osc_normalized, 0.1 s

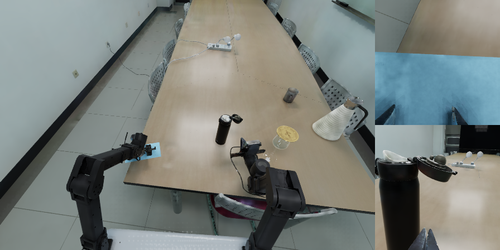R 471 -312 156, 97 20 10, 20 -98 0, 0. L 463 242 14, 52 13 -84, 26 -97 1, 50. Camera -61 -41 860, 66 2 -75, 4 -100 1

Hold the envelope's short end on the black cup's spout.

[0.000, 0.000, 0.000, 0.000, 0.000, 0.000, 1.00, 0.008, 0.002, 0.011, -0.002, -0.022, -0.003, -0.14]
